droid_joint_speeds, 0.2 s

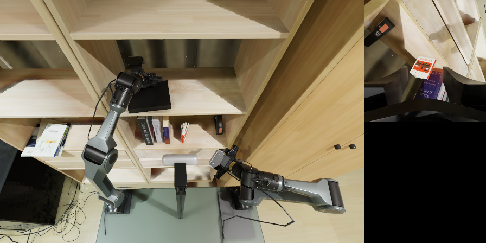R joints 74 38 -25 -40 57 29, 156 -185 158, 65 29 -71, -71 58 -41, 55. L joints -24 101 -121 12 64 -23, 452 135 376, 78 -15 -61, 9 99 -12, 53. Camera -155 0 917, 56 -2 -83, -3 -100 1

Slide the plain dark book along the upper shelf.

[0.00, 0.00, 0.00, 0.00, 0.00, 0.00, 0.35, -0.04, -0.13, 0.18, 0.04, -0.02, -0.07, 0.39]
